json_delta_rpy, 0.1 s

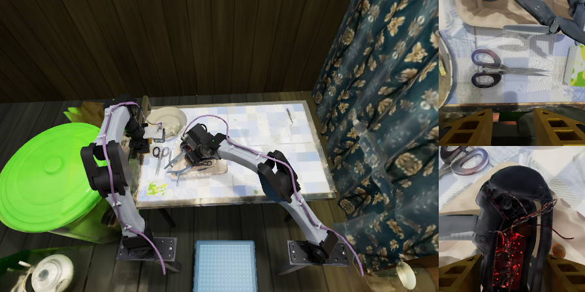R 378 165 49, 32 45 -83, 77 -64 -5, 50. L 366 341 129, 0 -20 -98, -100 -8 2, 34. Camera -141 28 926, 54 3 -84, 3 -100 -1

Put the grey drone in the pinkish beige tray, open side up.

{"right": {"position": {"x": -0.3, "y": -0.6, "z": -1.2}, "grip": 0.09}, "left": {"grip": 0.37}}
